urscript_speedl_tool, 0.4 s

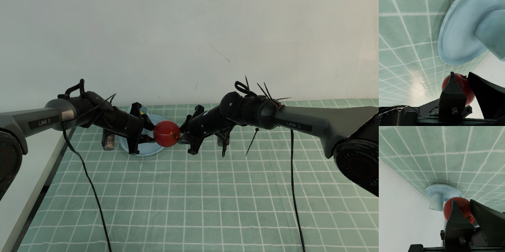R -40 485 394, -62 74 25, -16 19 -97, 30. L -131 486 403, 47 82 33, -2 -36 93, 31. Camera 570, -3 75 67, 100 4 0

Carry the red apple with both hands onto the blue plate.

speedl(in_tool([-0.041, -0.016, 0.132, 0.02, -0.01, 0.00]), a=5) # right
rq_move(180) # right
speedl(in_tool([0.134, 0.023, 0.017, -0.01, 0.00, 0.00]), a=5) # left
rq_move(177) # left
